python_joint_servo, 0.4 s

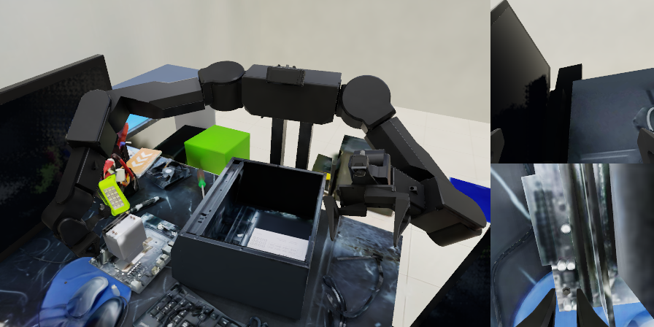R joints -78 56 108 -69 70 29 -72, 534 -452 37, -25 8 -97, 33 94 -1, 15. L joints 39 -43 -38 136 11 36 -81, 539 217 333, 96 -2 -28, -10 -95 -29, 99. Torso joints 40. Base. Camera 959 139 744, -78 -26 -56, -31 95 0
right.servo_j([-1.358, 0.983, 1.887, -1.211, 1.214, 0.499, -1.255])
right.gripper.move(0.015)
left.servo_j([0.687, -0.752, -0.669, 2.373, 0.200, 0.622, -1.408])
left.gripper.move(0.099)
torso.move(0.040)
base.move(0.000, 0.000, 0.000)

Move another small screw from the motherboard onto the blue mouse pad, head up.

right.servo_j([-1.335, 0.979, 1.887, -1.184, 1.200, 0.473, -1.238])
